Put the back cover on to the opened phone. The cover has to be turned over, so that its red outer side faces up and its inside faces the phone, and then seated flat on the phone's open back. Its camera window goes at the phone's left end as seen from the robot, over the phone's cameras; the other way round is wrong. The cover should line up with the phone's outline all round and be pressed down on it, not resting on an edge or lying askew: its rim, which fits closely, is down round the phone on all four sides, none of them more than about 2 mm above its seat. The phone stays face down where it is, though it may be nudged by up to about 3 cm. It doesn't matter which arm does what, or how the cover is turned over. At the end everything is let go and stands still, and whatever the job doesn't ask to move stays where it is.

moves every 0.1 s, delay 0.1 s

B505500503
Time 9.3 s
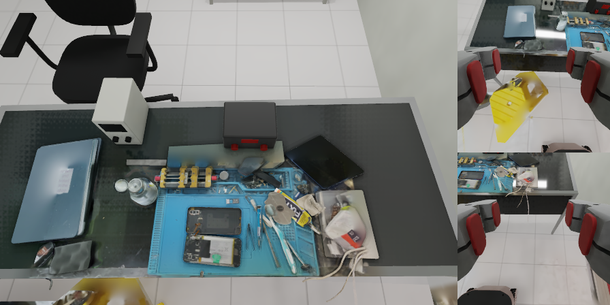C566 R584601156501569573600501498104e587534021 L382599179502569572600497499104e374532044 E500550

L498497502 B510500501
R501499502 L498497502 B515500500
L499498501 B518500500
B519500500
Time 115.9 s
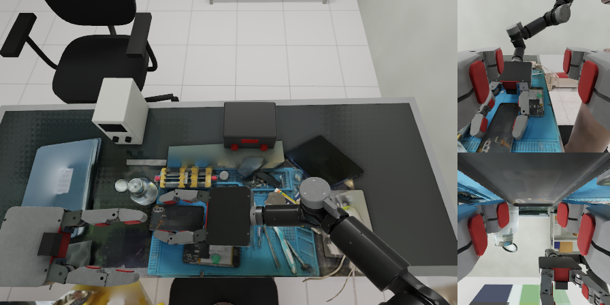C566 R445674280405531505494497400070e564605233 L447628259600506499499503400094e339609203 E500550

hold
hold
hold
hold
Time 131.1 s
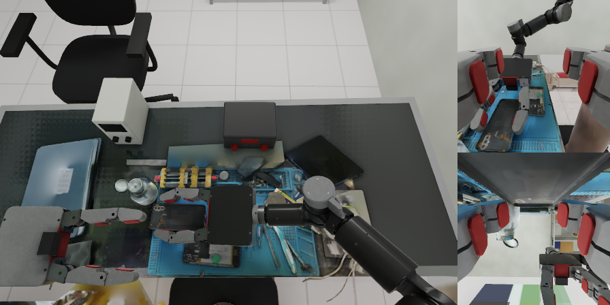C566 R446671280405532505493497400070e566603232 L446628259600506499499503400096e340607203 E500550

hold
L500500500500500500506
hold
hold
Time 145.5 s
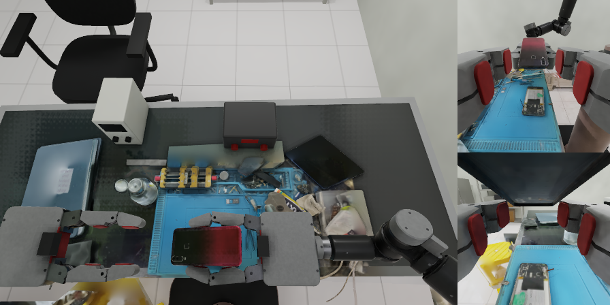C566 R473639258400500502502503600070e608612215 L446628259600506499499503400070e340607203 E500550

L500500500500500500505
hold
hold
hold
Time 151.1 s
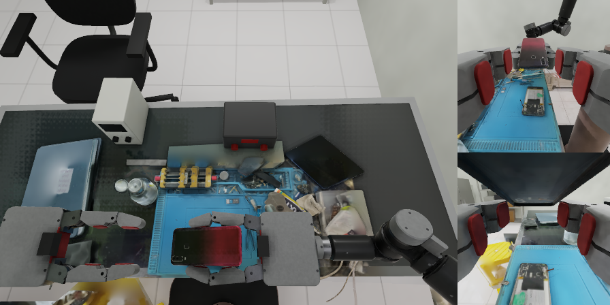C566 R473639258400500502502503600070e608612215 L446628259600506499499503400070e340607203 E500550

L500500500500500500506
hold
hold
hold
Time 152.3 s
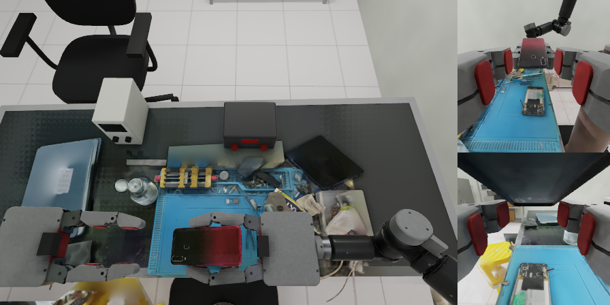C566 R473639258400500502502503600070e608612215 L446628259600506499499503400077e340607203 E500550

hold
hold
L500499500500500500505
hold
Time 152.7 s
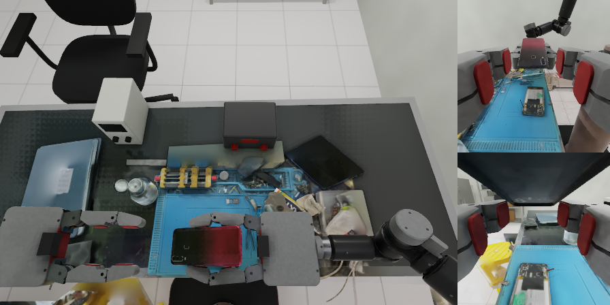C566 R473639258400500502502503600070e608612215 L446628259600506499499503400077e340607203 E500550

hold
hold
L500500500500500500507
hold
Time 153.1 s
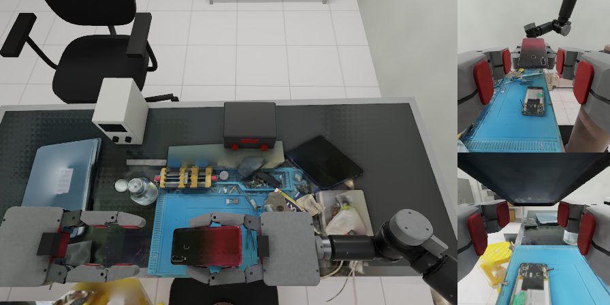C566 R473639258400500502502503600070e608612215 L446628259600506499499503400075e340607203 E500550

hold
hold
hold
hold
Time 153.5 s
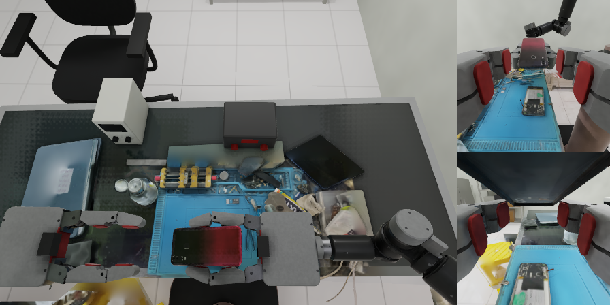C566 R473639258400500502502503600070e608612215 L446628259600506499499503400073e340607203 E500550

hold
L500499501500500500506
hold
hold
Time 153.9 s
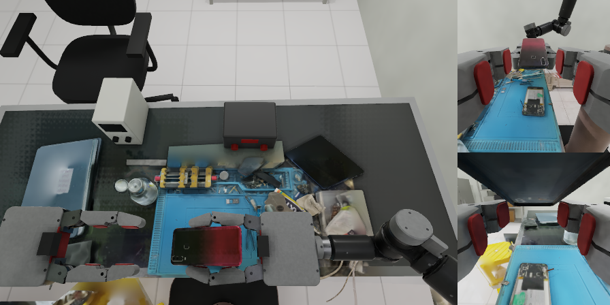C566 R473639258400500502502503600070e608612215 L446628259600506499499503400070e340607203 E500550

hold
L500500500500500500505
hold
hold
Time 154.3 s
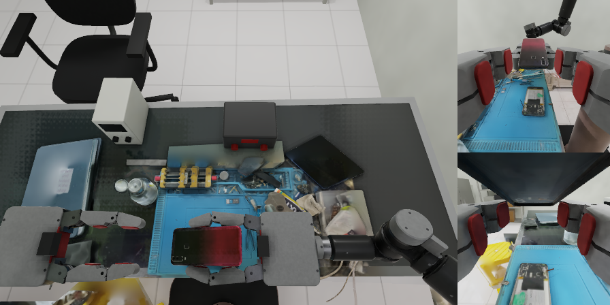C566 R473639258400500502502503600070e608612215 L446628259600506499499503400071e340607203 E500550

L500499500500500500508
hold
hold
L500500500500500500505
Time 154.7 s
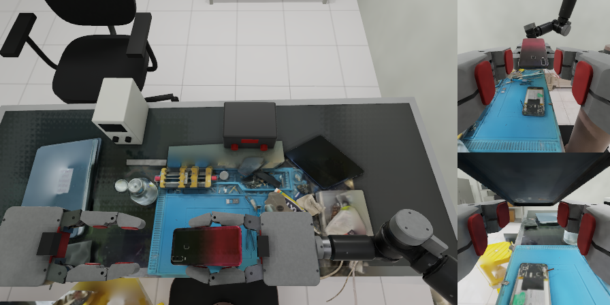C566 R473639258400500502502503600070e608612215 L446628259600506499499503400077e340607203 E500550

hold
hold
hold
L500500500500500500506
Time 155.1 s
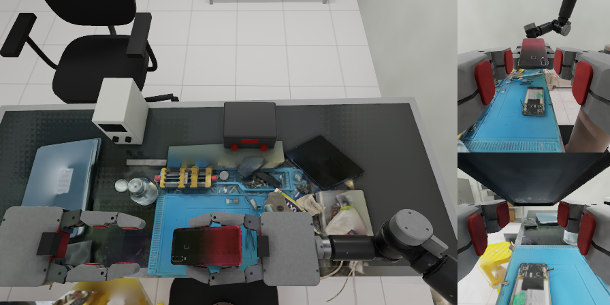C566 R473639258400500502502503600070e608612215 L446628259600506499499503400077e340607203 E500550

hold
hold
L500499500500500500507
L502499500500500500530
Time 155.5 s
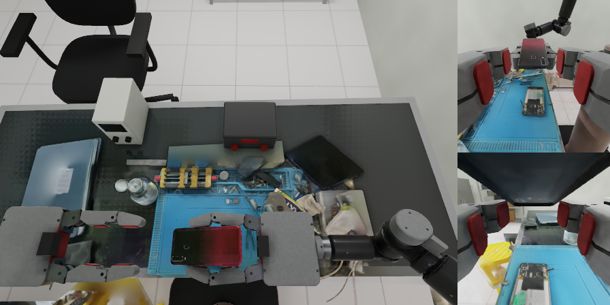C566 R473639258400500502502503600070e608612215 L446628259600506499499503400075e340607203 E500550

L504499500500500499529
L514497500500500496509
L524495499500500493500
L536495499500500493500
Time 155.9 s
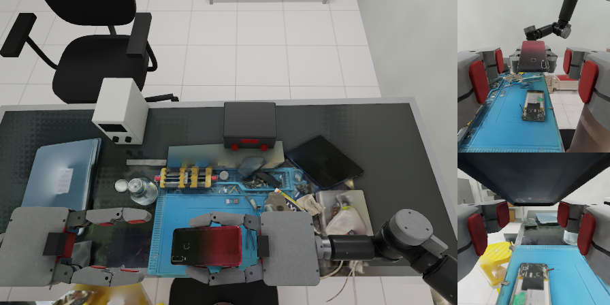C566 R472639258400500502502503600070e608612215 L452627259600501499499503400104e344610204 E500550

L546495500500500493500
L552495499500500495500
L553497499500500497506
L545499498e529513502
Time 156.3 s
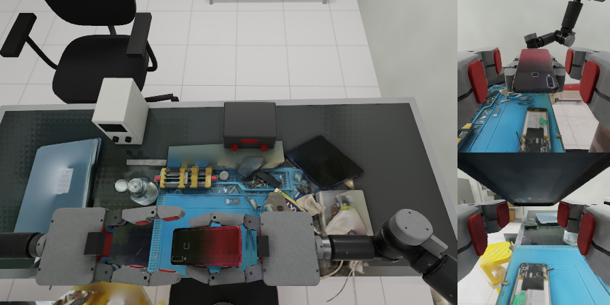C566 R472639258400500502502503600070e608612215 L473626259600494500500503400101e354616205 E500550

L539500499e527511502
L527500499500500500505
L518501499
L511502500
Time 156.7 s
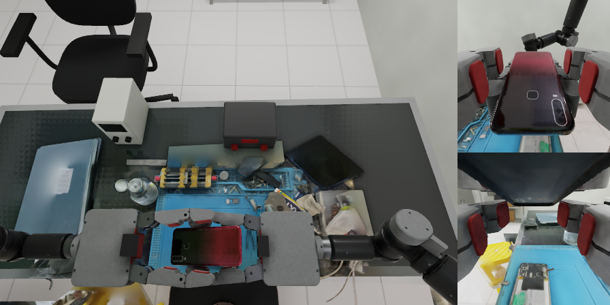C566 R472639258400500502502503600070e608612215 L485627259600494500500503400104e362619205 E500550

L506500500
L503500500
hold
hold
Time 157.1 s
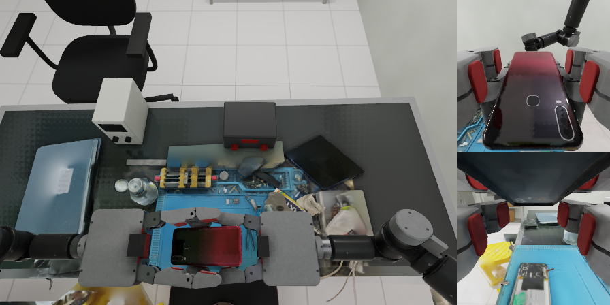C566 R472639258400500502502503600070e608612215 L487627258600494500500503400102e364620205 E500550

hold
L500499500500500500505
hold
hold
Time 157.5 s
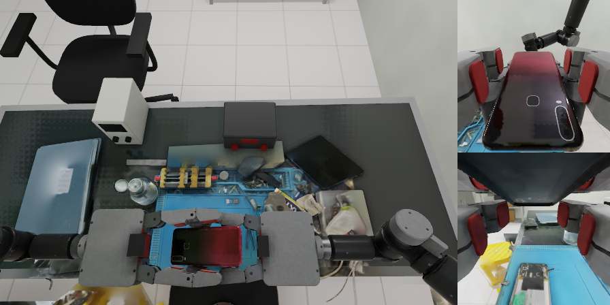C566 R472639258400500502502503600070e608612215 L487627258600494500500503400100e364620205 E500550

L500500500500500500505
hold
hold
hold
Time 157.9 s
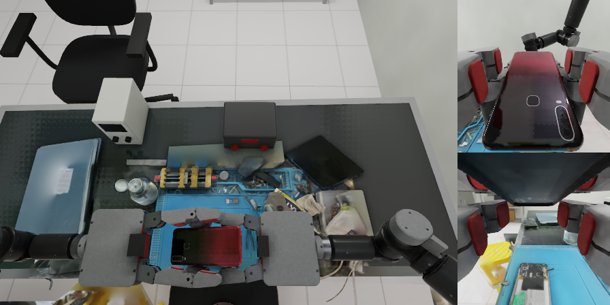C566 R472639258400500502502503600070e608612215 L487627258600494500500503400103e364620205 E500550

hold
L500499500500500500505
hold
hold
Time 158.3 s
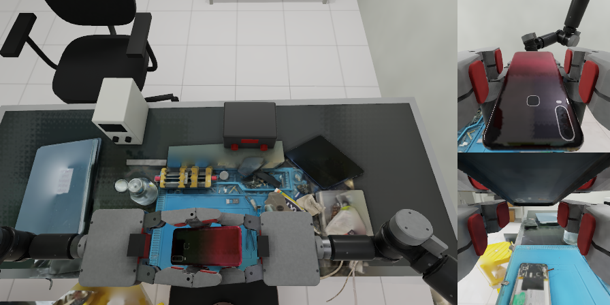C566 R472639258400500502502503600070e608612215 L487627258600494500500503400099e364620205 E500550

L500500500500500500506
hold
hold
L500500500500500500505
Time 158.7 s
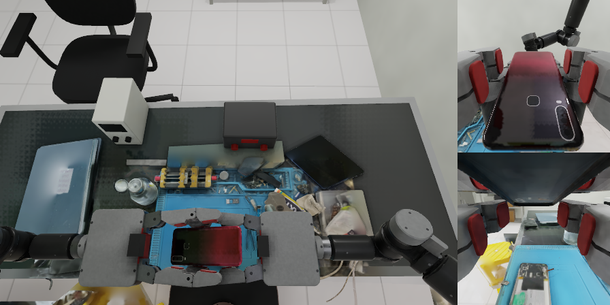C566 R472639258400500502502503600070e608612215 L487627258600494500500503400104e364620205 E500550

hold
hold
hold
hold
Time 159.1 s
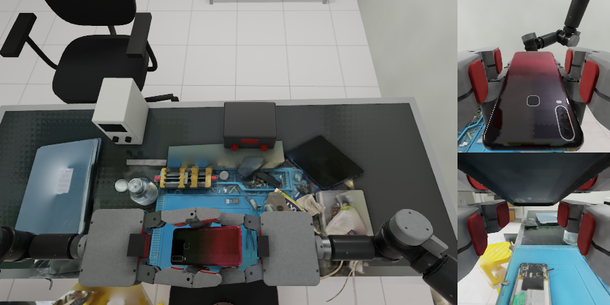C566 R472639258400500502502503600070e608612215 L487627258600494500500503400098e364620205 E500550

hold
hold
hold
L500499500500500500505
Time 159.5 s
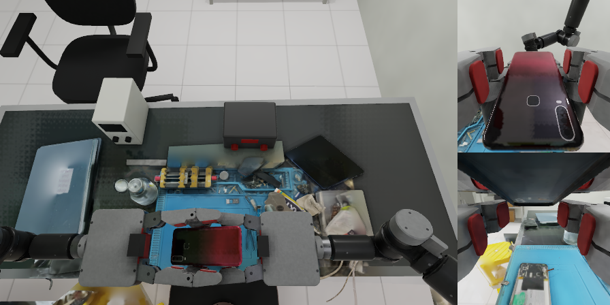C566 R472639258400500502502503600070e608612215 L487627258600494500500503400105e364620205 E500550

hold
hold
L500500500500500500505
hold
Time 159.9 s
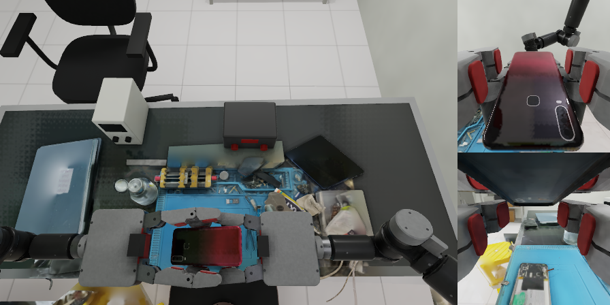C566 R472639258400500502502503600070e608612215 L487627258600494500500503400099e364620205 E500550

hold
hold
hold
hold
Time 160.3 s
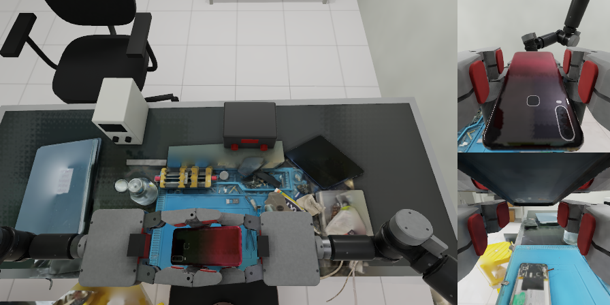C566 R472639258400500502502503600070e608612215 L487627258600494500500503400101e364620205 E500550

hold
hold
L500500500500500500506
hold
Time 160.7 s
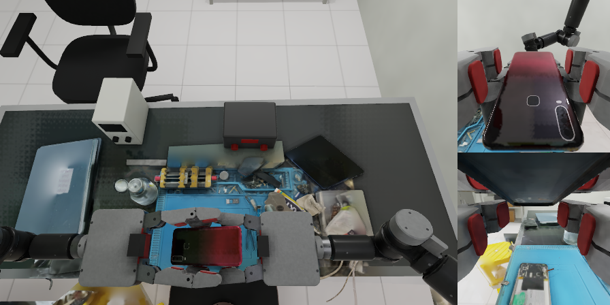C566 R472639258400500502502503600070e608612215 L487627258600494500500503400101e364620205 E500550

hold
hold
hold
hold
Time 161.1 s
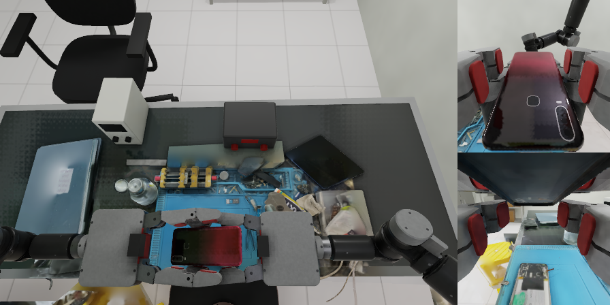C566 R472639258400500502502503600070e608612215 L487627258600494500500503400102e364620205 E500550

hold
hold
hold
hold
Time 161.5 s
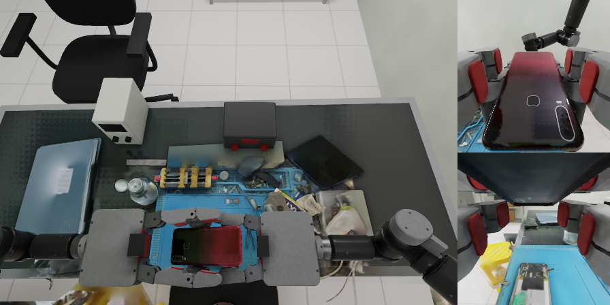C566 R472639258400500502502503600070e608612215 L487627258600494500500503400103e364620205 E500550

hold
hold
hold
hold
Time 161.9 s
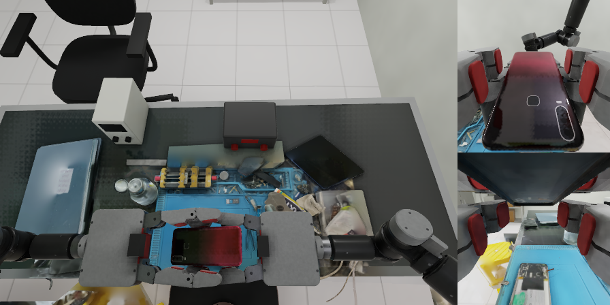C566 R472639258400500502502503600070e608612215 L487627258600494500500503400099e364620205 E500550

L500499500500500500505
hold
hold
L500500500500500500505
